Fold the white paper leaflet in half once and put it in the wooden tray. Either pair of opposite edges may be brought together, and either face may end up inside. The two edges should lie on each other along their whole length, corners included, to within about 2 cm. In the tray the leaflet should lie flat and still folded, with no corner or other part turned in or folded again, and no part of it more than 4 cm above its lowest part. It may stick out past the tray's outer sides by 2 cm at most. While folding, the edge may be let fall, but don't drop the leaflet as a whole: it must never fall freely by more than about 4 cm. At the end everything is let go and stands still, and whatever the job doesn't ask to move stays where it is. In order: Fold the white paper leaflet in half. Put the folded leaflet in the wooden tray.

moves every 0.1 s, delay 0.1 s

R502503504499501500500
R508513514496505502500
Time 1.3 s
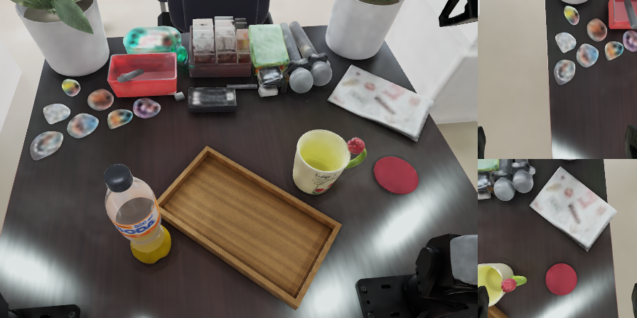C557 R580564350493587549599502511098 L405566331495589546599499512098

R517528528491511503500
R527545541486517505500
R536560546482523506500
R543571545481527506500
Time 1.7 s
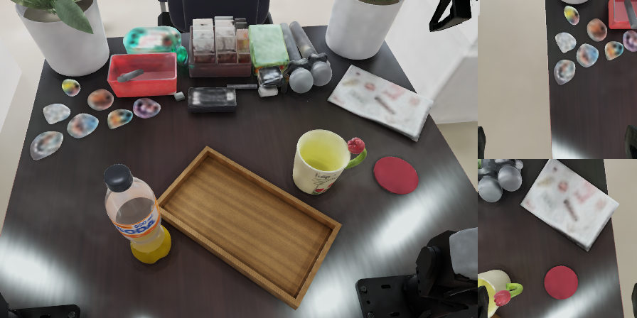C557 R586578362494594535600507498098 L405566331495589546599499512098

R547578540481529506500
R547582532481530505500
R545581523482528504500
R539572515485526502500
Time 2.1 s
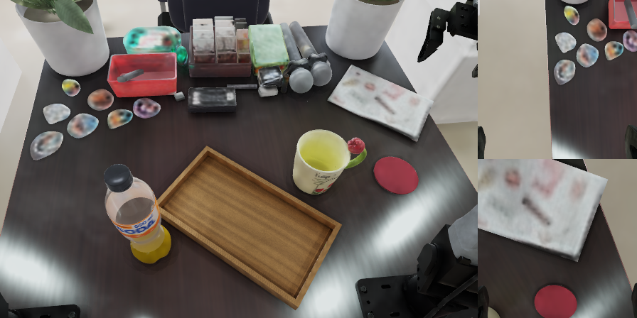C557 R601609372494599511594509468098 L405566331495589546599499512098

R532556510489521500500
R523534507494515499500
R514513507498509498500
R510500508502506497500
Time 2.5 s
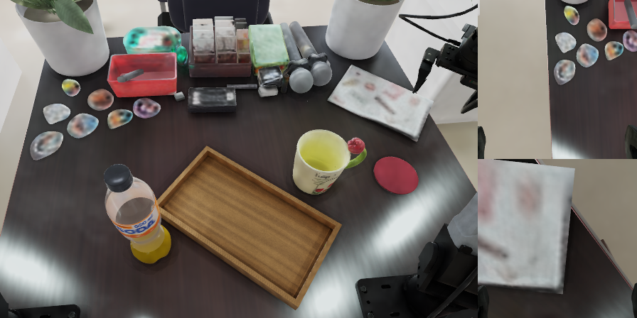C557 R607625372492600498587506451098 L405566331495589546599499512098

R508495509503503497500
R507495509503502497500
R507495508503502498500
R507495508503502498500
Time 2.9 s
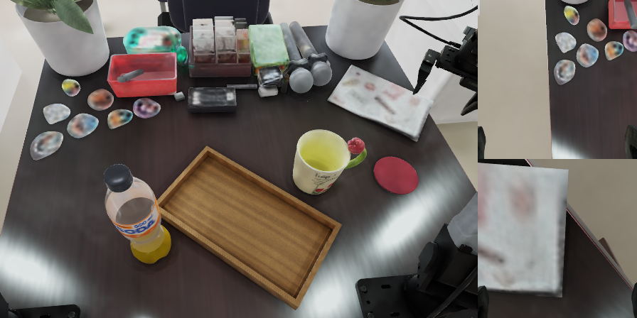C557 R608625373493600499587505450098 L405566331495589546599499512098

R506497507502502498500
R504499504
R502500502
hold
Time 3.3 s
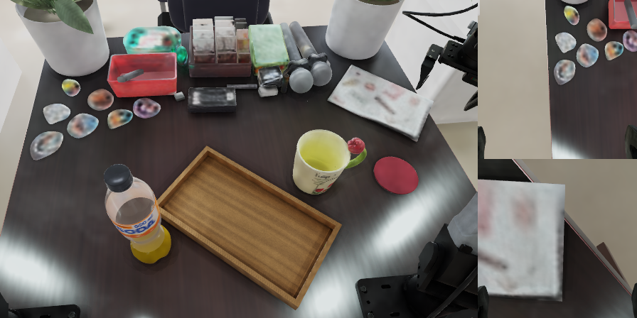C557 R609624375495600501586505449098 L405566331495589546599499512098

hold
hold
hold
R498514496500500500460
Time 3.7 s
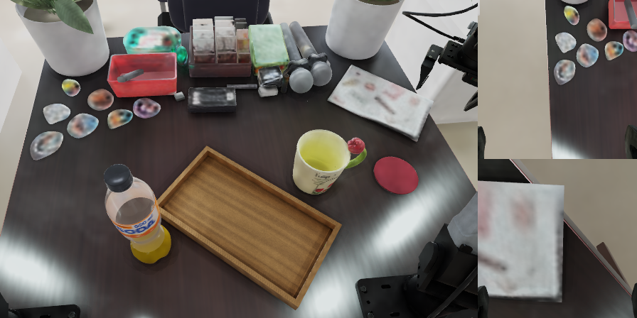C557 R609624375495600501586505449098 L405566331495589546599499512098

R497524493500501500460
R494532485497501501473
R492528482496501502491
R493520485497501501495
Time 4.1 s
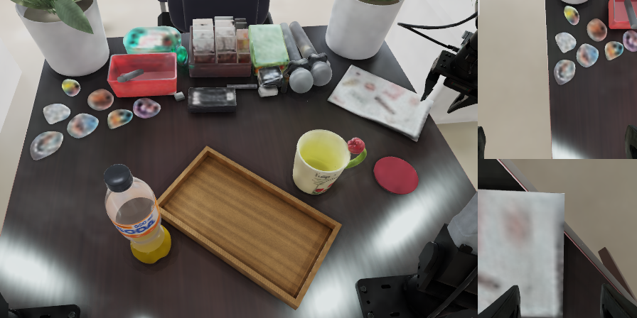C557 R609632375496600503585505448051 L405566331495589546599499512098

R494517488
R495515490
R495513491
R495514490
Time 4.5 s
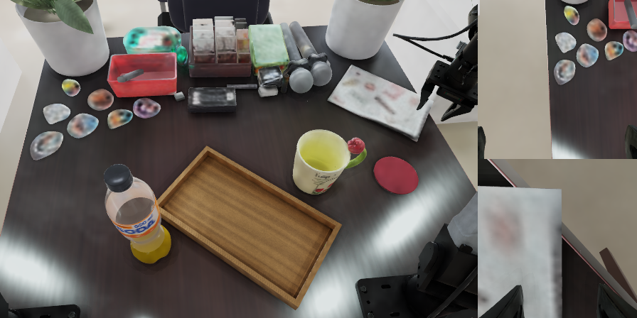C557 R609636374496600503585505447051 L405566331495589546599499512098

R495515491
R495516490497500502500
R495517489497500502500
R495514489497500502500
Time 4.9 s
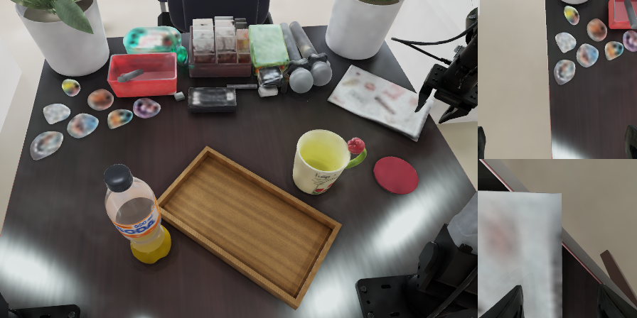C557 R609638374496600504585505447051 L405566331495589546599499512098

R495511489496500502500
R495508490497500502500
R495508491497500502500
R495507491497500502500
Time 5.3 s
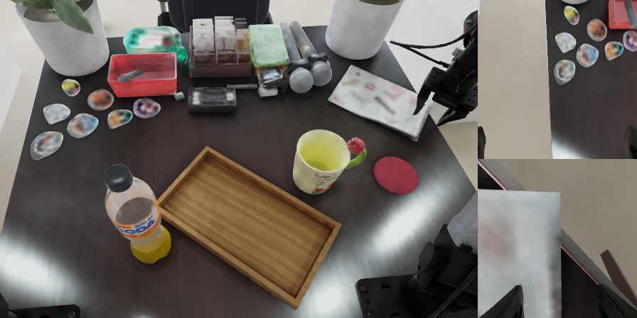C557 R609639374496600504585505447051 L405566331495589546599499512098

R495507491497500502500
R496506492
R497503495
R497502496
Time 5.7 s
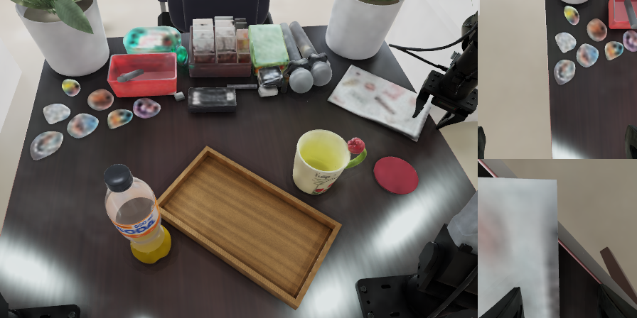C557 R608640373496600502585505447051 L405566331495589546599499512098

R497502497
R498502497
R498502497
R498502497
R498502497
R498501497
R498501497
R498502497
R498501498
R498501497
R499501498
R499501498
R499501498
R499501499
R499501499
R499501499
hold
R499501499
hold
R499501499
R499501499499500500460
